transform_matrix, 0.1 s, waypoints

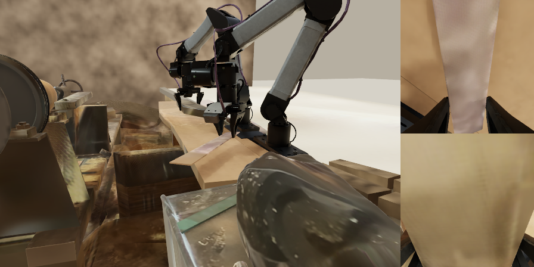R 170 -376 80, -1 11 -99, -100 -1 1, 78. L 129 72 70, -1 3 -100, 76 -64 -3, 37. Camera 356 782 263, -19 -95 -25, -98 20 -1
right matrix: 0.011 -1.000 -0.014 0.170 -0.994 -0.013 0.109 -0.376 -0.109 0.013 -0.994 0.080; gripper: 0.078
left matrix: 0.645 0.764 -0.015 0.129 0.764 -0.644 0.033 0.072 0.016 -0.033 -0.999 0.070; gripper: 0.037

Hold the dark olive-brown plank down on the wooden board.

right matrix: 0.011 -1.000 -0.002 0.172 -0.995 -0.012 0.099 -0.379 -0.099 0.001 -0.995 0.079; gripper: 0.038
left matrix: 0.645 0.764 -0.009 0.129 0.764 -0.644 0.035 0.072 0.021 -0.029 -0.999 0.070; gripper: 0.000
